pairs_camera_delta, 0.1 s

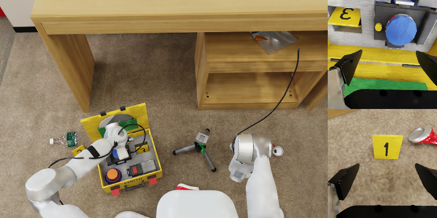R 427 197 1581, 31 -22 93, 90 37 -21, 89. L -220 184 1506, -9 20 98, -94 31 -15, 90. Camera 1581, -1 -47 -88

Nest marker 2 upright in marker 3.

R: position x=+0 y=+0 z=+0 grip=+1 | L: position x=-65 y=+16 z=-12 rotation rx=-0.1 ry=-0.9 rz=-1.8 grip=+1
